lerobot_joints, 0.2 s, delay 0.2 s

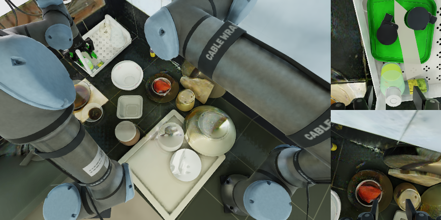R joints -48 -95 -91 -82 83 68, 510 -71 290, 11 -6 -99, -45 -89 1, 42. L joints -71 -114 -96 -59 93 337, 626 397 93, 1 6 -100, 67 -75 -4, 59. Camera 81 1 761, 37 -1 -93, -1 -100 0
{"right_j1.pos": -48.2, "right_j2.pos": -94.8, "right_j3.pos": -90.5, "right_j4.pos": -82.3, "right_j5.pos": 83.5, "right_j6.pos": 68.2, "right_grip.pos": 48, "left_j1.pos": -71.1, "left_j2.pos": -114.3, "left_j3.pos": -95.6, "left_j4.pos": -58.9, "left_j5.pos": 93.1, "left_j6.pos": 337.2, "left_grip.pos": 68}

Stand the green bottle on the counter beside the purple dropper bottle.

{"right_j1.pos": -48.2, "right_j2.pos": -94.8, "right_j3.pos": -90.5, "right_j4.pos": -82.3, "right_j5.pos": 83.5, "right_j6.pos": 68.2, "right_grip.pos": 48, "left_j1.pos": -71.1, "left_j2.pos": -115.9, "left_j3.pos": -96.9, "left_j4.pos": -55.9, "left_j5.pos": 93.1, "left_j6.pos": 337.6, "left_grip.pos": 22}
